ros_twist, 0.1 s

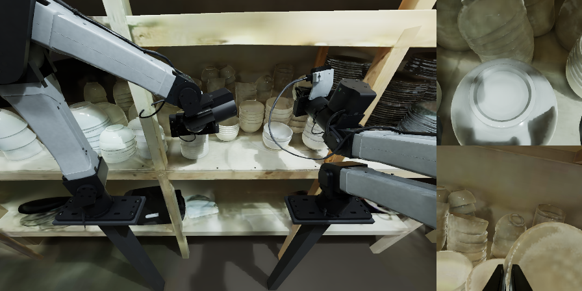R 279 -272 242, 98 16 14, 13 -97 20, 7. L 232 71 135, 80 14 -58, 17 -98 0, 98. Camera -256 -4 427, 79 -1 -61, -1 -100 1

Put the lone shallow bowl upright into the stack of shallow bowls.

right_twist: {linear: {x: 0.082, y: 0.023, z: 0.003}, angular: {x: -0.24, y: 0.08, z: 0.01}}
right_gripper: {position: 0.000}
left_twist: {linear: {x: 0.017, y: 0.017, z: -0.014}, angular: {x: 0.06, y: 0.01, z: 0.00}}
left_gripper: {position: 0.098}
